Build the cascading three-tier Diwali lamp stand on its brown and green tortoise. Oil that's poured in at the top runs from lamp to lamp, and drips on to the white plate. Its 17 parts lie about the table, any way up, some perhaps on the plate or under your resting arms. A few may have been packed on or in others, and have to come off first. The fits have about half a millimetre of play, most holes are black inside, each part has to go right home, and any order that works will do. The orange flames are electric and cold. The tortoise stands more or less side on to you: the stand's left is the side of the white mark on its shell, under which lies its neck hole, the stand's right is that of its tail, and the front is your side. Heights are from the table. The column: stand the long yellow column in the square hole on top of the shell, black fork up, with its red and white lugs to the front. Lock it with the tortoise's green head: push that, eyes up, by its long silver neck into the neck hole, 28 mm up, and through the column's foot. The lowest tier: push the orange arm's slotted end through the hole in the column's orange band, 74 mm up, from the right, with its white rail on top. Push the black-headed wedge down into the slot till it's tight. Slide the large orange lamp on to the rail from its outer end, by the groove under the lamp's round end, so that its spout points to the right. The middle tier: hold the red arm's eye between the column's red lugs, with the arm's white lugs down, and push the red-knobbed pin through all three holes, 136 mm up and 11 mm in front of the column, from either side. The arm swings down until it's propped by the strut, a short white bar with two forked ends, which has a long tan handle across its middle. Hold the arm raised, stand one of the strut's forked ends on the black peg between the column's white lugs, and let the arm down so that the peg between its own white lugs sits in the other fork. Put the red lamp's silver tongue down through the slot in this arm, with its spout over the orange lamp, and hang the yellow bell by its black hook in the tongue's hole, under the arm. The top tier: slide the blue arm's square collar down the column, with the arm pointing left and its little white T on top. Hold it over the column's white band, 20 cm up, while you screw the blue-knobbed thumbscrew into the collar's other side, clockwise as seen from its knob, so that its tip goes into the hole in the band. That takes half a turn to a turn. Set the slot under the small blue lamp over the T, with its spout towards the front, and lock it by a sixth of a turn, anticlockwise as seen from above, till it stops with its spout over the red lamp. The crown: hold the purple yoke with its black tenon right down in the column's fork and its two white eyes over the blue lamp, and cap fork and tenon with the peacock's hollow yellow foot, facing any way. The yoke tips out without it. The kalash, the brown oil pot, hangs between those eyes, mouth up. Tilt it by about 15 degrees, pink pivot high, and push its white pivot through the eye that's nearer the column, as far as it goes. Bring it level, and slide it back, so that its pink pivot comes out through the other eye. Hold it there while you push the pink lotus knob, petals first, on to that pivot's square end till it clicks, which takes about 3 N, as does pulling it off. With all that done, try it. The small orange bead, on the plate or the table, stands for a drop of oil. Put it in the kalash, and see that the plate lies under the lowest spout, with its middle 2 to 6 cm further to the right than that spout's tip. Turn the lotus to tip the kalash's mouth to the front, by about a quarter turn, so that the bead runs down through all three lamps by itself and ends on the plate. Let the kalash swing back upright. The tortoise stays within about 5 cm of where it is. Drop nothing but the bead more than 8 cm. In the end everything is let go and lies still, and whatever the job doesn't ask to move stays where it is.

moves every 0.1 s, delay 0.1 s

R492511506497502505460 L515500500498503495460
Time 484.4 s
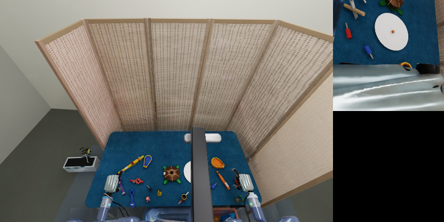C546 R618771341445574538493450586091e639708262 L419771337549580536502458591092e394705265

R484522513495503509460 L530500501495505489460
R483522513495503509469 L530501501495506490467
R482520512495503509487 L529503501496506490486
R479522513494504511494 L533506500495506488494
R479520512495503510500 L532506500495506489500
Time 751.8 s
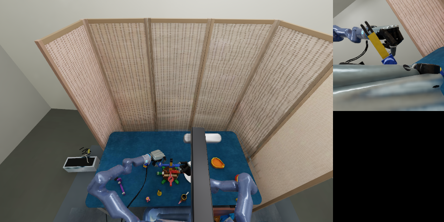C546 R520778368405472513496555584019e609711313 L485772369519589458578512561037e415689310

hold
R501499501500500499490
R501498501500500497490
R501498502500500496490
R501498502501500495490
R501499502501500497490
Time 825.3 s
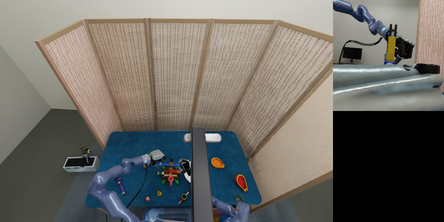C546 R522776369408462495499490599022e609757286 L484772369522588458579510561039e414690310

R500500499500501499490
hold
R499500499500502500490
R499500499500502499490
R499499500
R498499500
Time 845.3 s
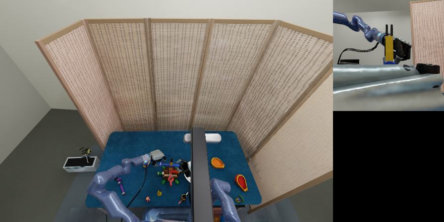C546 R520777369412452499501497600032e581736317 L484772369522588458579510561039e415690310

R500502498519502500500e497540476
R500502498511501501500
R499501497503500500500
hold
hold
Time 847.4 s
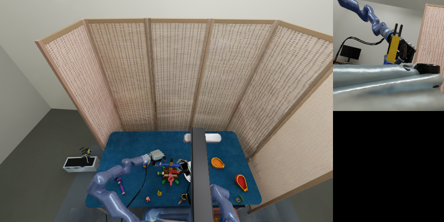C546 R519777369410457492502476597021e581745312 L484772369522588458579510561039e415690310

hold
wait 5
R499501500492500500490
R498500501484500500490
R498500501481499500490
R498500501482499500490
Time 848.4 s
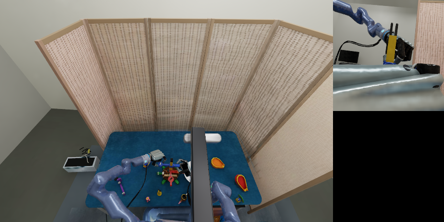C546 R519777369410456498502490600021e584739315 L485772369522588458579510561039e415690310

R498500501482499500490
R499500501482499500490e515469507
R499500501482499500490e515468506
R499500500482499500490
R499500501482499500490
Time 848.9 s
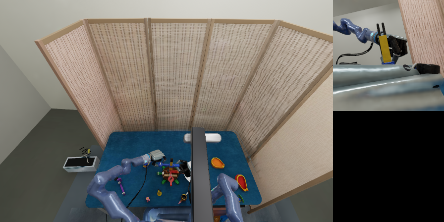C546 R519777369410457511501523597021e590722320 L484772369522588458579510561039e415690310

R499500501482499500490
R499500501482499500490
R499500500481499500490
R499500500481499500490
R499501500482499500490
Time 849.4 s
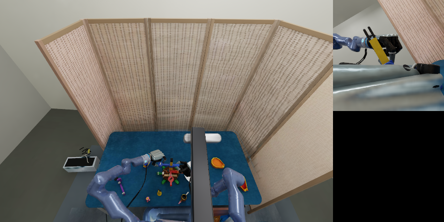C546 R519777369410463523500553585021e592704320 L484772369522588458579510561039e415690310

R499501500482499500490
R499501500481499500490
R499501500488499500490e490480497
R499501500496500500490e491492500
hold
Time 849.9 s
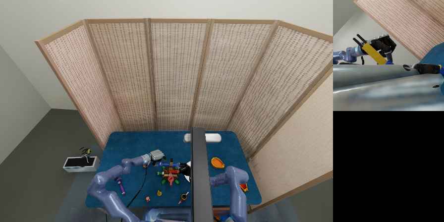C546 R519777369410469531499573568021e590690318 L484772369522588458579510561039e415690310

hold
hold
hold
R500500499492499500490
R500499498484499500490
R499499498479499500490
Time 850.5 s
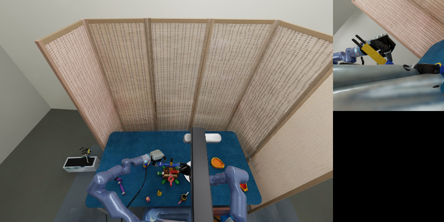C546 R519777369410472533498578563021e589689317 L484772369522588458579510561039e415690310

R499499499479499501490
R499499499479499501490
R499499499479499501490
R500500500500500500490
R500500500500500500490
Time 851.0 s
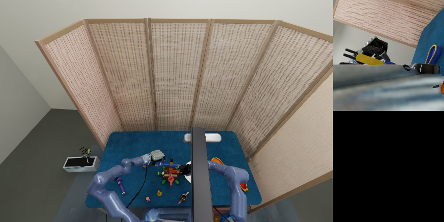C546 R519777369410483540497594535021e588685316 L485772369522588458579510561039e415690310

R500499501497500500490
R500500500497500500490
hold
hold
R499500501493499500490
R499500501485499500490
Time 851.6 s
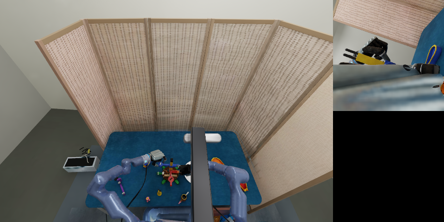C546 R519777369410484540497595532021e587685317 L485772369522588458579510561039e415690310

R499500500482499500490
R499500499482499500490e498524509
R499500500482499500490e498531510
R500500499483499501490
R500500499490499501490
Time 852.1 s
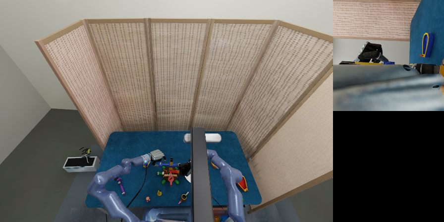C546 R518777369409497542497600502021e585694320 L484772369522588458579510561039e415690310

R500500499496500500490
R500500499
hold
hold
hold
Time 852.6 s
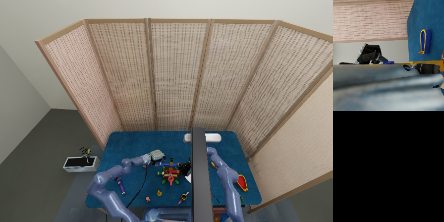C546 R518777369409499542497600496021e582699321 L484772369522588458579510561039e415690310

hold
R500500500500500500517 L500500500500500499514
R500500500500500500517 L501500501500500499514
R500500500500500500513 L501500501500500500512
hold
R502498498 L498496501
R505496496 L497492501
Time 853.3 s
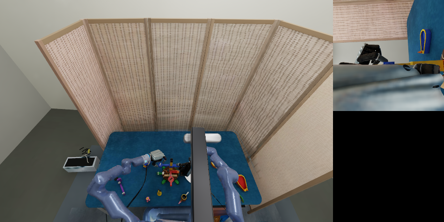C546 R518777369409499542497600496028e583699321 L485771369522588458579510561041e415689310

R509495493e522495495 L498486502
R512495491e527496494 L499484502
R510495492 L499486503
R507496495 L499489502
R506497495 L499491502
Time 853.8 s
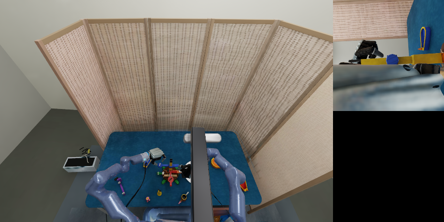C546 R522774364409499542497600496028e591696319 L484765370522588458579510561042e416684309

R506498496 L498492503
R505498497 L499493503
R505498496 L499493503
R505498496e511500496 L499493502
R505498497e511501496 L499493502
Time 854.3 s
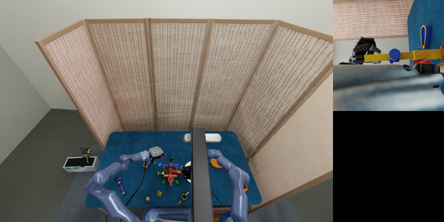C546 R524773362409499542497600496028e593693318 L483762371522588458579510561042e417682309

R503498498 L499495502
R502499499 L500498502
hold
hold
hold
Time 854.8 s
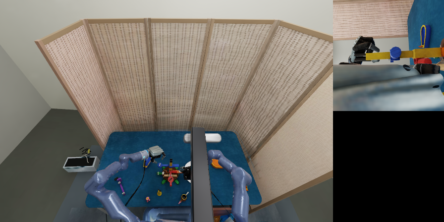C546 R525773361409499542497600496028e596693317 L483760371522588458579510561042e417680308

R502502502e501501500
R506505502501500498500e502502500
R512511502502499495500e502502500
R519516503503498493500e503503500
R525521504503498491500e504505500
R531525506504498489500e504506500
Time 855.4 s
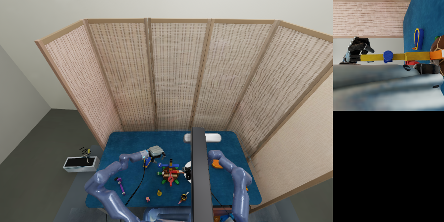C546 R531777362409505541505600499028e597694317 L483760371522588458579509561042e417680309

R536527507505498487500e505506500
R542529508506497486500e506507499
R546530508506496484500e506508499
R550529509506496483500e506509500
R553527511507496482500e506509499
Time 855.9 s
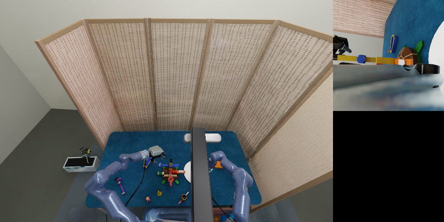C546 R552791366410523538529595509028e600698317 L483760371522588458579510561042e417680309

R556525513507495482500e506510499
R557522513507494481500e506511499
R559519514507494481500e507511498
R558515515508493481500e507510498
R557512516508493481500e507510498
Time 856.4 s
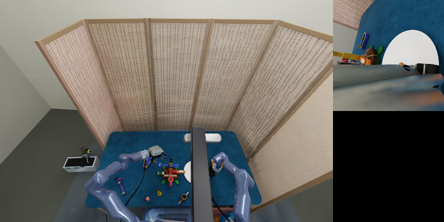C546 R580803373419547534556579525028e603702316 L483760371522588458579510561042e417680309

R554509516507492481500e507511498
R552506516507492481500e507511497
R549502517507492482500e507510497
R545499516507491483500e507509496
R540497516507491484500e507509496
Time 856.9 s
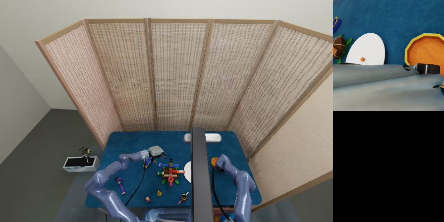C546 R605806381432566532572555541028e606707315 L483760371522588458579510561042e417680309

R535496514506491485500e506509497
R530495513505492486500e505509497
R527495513504492487500e504508497
R523494512504493489500e504508497
R519494510504494490500e504506497
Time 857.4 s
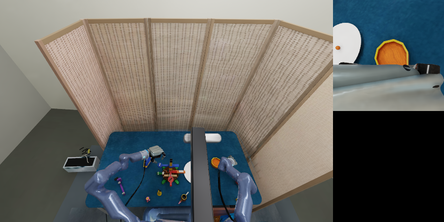C546 R623803389447579531576529558028e609711313 L483760371522588458579510561042e417680309

R514495508503495492500e503505498
R510497506501495493500e502504498
R508498504501496495500e502503499
R504499502501498498500e502502499
Re501501499
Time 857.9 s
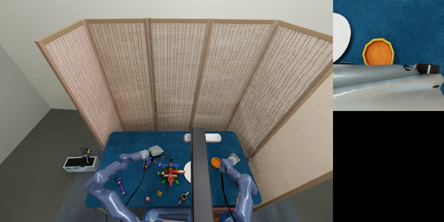C546 R629800393454584530574517565028e610714312 L483760371522588458579510561042e417680309

hold
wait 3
R501510500500500500495
R501518501500500499495
R500521500
R499514500
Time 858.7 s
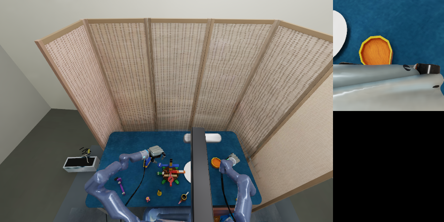C546 R630805393455584531574516565028e610717312 L483760371522588458579510561042e417680309

R499511500
R499509501
R498509501
R498508501
R498508501
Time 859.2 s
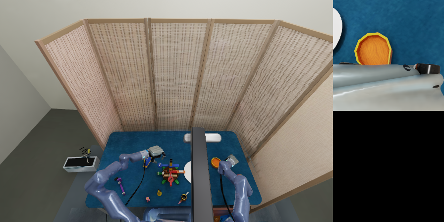C546 R629810394455584531574516565028e607722313 L483760371522588458579510561042e417680309

R498507502
R498506502
R498503501
R498501501
hold
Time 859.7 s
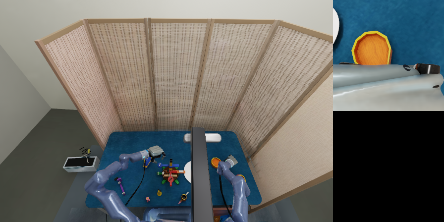C546 R629813394455584531574517565028e605725313 L483760371522588458579510561042e417680309

hold
R496506502
R492512504
R489516505
R490515505
R492512504
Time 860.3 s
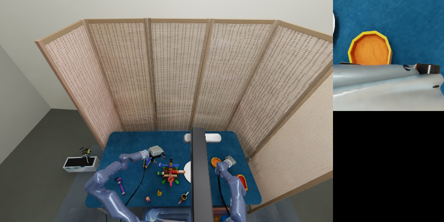C546 R627817396455584531574516565028e601729314 L483760371522588458579510561042e417680309

R493509504
R496507504500500501486
R498507503500500501486
R499506502500500501491
R499505502
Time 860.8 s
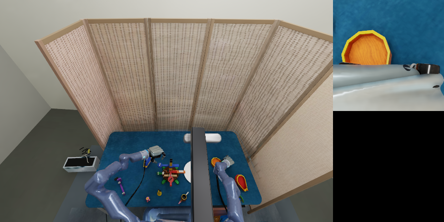C546 R625821397455584530574517565012e596734314 L483760371522588458579510561042e417680309

R499502502
R498501501
R498500500501500500495
R499500500500500500494
hold
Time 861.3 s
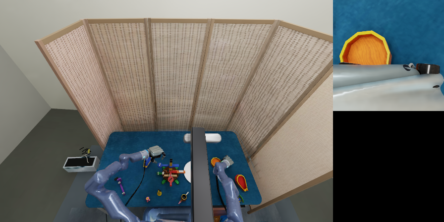C546 R624822398454583531574517565003e594736314 L483760371522588458579510561042e417680309

hold
R498500500
hold
hold
R501495500
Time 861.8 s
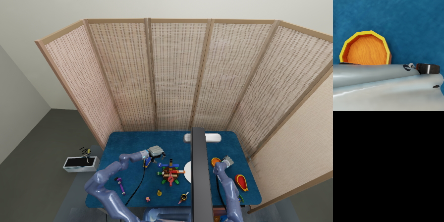C546 R625822397454584530574517565003e595735314 L483760371522588458579510561042e417680309

R501490500
R502482500
R503476500
R504484500
R504493500
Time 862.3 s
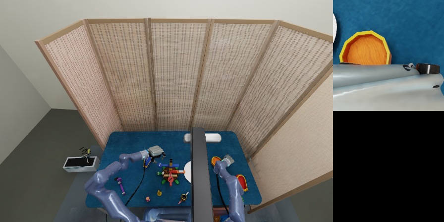C546 R624816397454584530574517565003e599729315 L483760371522588458579510561042e417680309

hold
hold
R502500500
hold
hold
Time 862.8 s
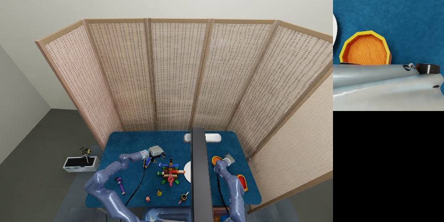C546 R625815398454584530574517565003e600728315 L483760371522588458579510561042e417680309

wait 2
R486498494500497500500
R473496488500494500500
R470494486500492499500
R474492487500493498500
R472493487500493498500
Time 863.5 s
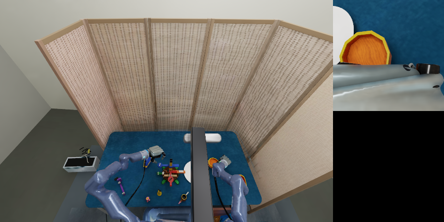C546 R614814393451583527568518571003e603723315 L483760371522588458579510561042e417680309

R470493489500493499500
R469492490500493499500
R469492490501493499500
R468493490501493500500
R468493490500493499500
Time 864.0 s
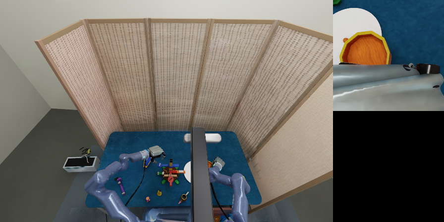C546 R597811386448583521559517579003e604719316 L483760371522588458579510561042e417680309

R468492491500493499500
R467492491501493500500
R467493491501493500500
R466493491500493500500
R465493491500493500500
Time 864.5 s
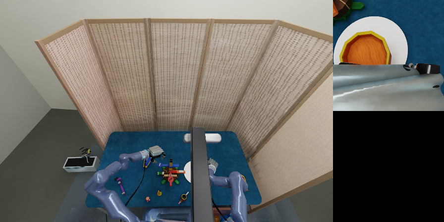C546 R581808381446583514549517585003e600717317 L483760371522588458579510561042e417680309

R468494492501494500500
R472495493501495500500
R476495495500495499500
R480495496500496500500
R484496497
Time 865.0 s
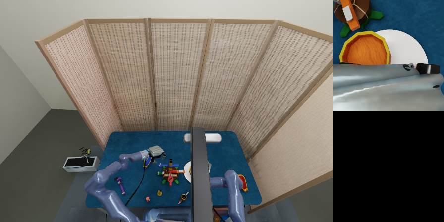C546 R566805377445583509541517590003e595716319 L483760371522588458579510561042e417680309

R488498498500498500500
R490498499
R491499499
R491499500
R492499500
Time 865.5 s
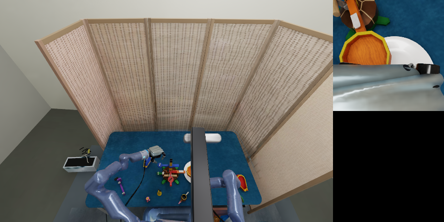C546 R561804376445583508539517591003e592716320 L483760371522588458579510561042e417680309

R493498500501499499500
R494498500
R496499500
hold
hold
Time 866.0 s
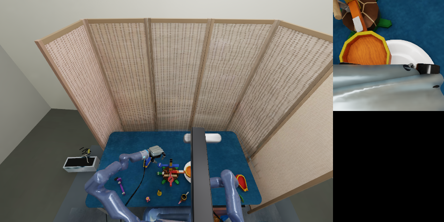C546 R558804375445583508538517591003e589717321 L483760371522588458579510561042e417680309

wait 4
R498498501
R497497501501499500500
R496496502502498500500
R495496502502498501500
R500500500500500500500
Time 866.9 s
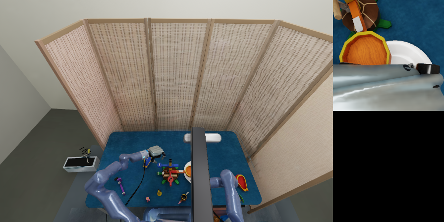C546 R558803376446584508538515591003e589716321 L483760371522588458579510561042e417680309

R500500500
hold
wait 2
R501500500
R504500500
R504500500
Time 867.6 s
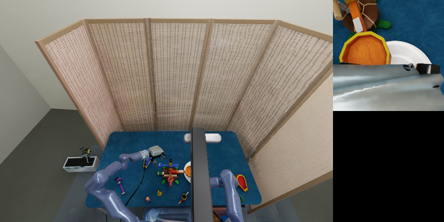C546 R558803376446583508537515591003e589716321 L483760371522588458579510561043e417680309

R503500500
hold
R502501500
R502501500
R502501500
R502500500
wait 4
R499500500501500500500
R498499500502500500500
R497499500502499501500
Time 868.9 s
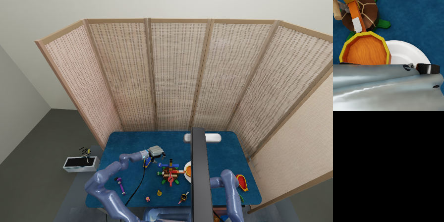C546 R559803376446583509537515592003e590716321 L483760371522588458579510561043e417680309

R496499501502499501500
R497499501502500501500
R496499501503500500500
R496499501
R495499500
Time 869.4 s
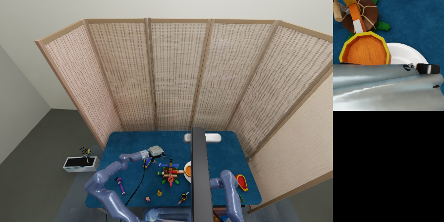C546 R557803376445583512537512592003e589717321 L483760371522588458579510561043e417680309

R494498501
R493499501
R492499501
R500500500500500500500
hold
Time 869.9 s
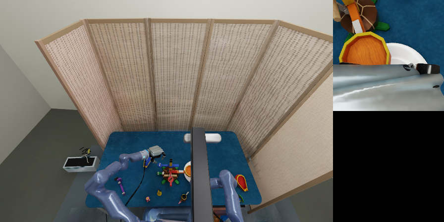C546 R557802377446583513538511592003e588718321 L483760371522588458579510561043e417680309

hold
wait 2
R501500501
R504500500
R503500500
hold
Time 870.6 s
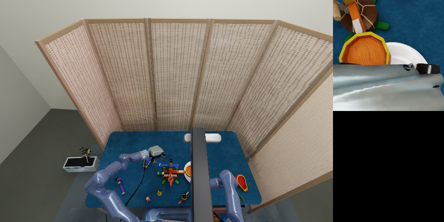C546 R558802377446583512538511592003e589718321 L483760371522588458579510561043e417680309

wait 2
R498499501
R497499501499501501500
R496500500
R496500500499500502500
R495500500
